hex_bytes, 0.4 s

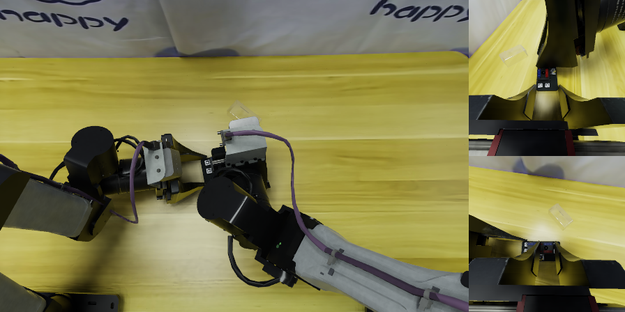R -4 588 144, -19 47 86, 98 2 20, 31. L -66 612 117, 96 24 17, 18 0 -98, 50. Camera 629, -1 97 23, 100 1 0

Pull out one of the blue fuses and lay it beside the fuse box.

8028048007FA7F9807F147FE7FE7F9800800800998
